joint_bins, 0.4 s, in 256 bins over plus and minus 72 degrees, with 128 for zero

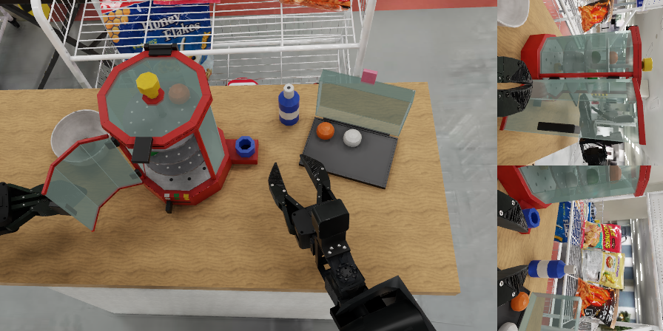R joints 8 -39 21 -102 -33 -4 -4, 521 -212 81, 93 31 -19, 31 -95 -1, 46. L joints -17 37 -20 -64 32 -20 -73, 468 182 90, 27 -95 -16, -96 -27 0, 0. Camera 151 -204 851, 43 8 -90, 1 -100 -9

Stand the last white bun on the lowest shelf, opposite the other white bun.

117 130 122 156 122 122 142 134 128 128 128 128 128 128 128 0
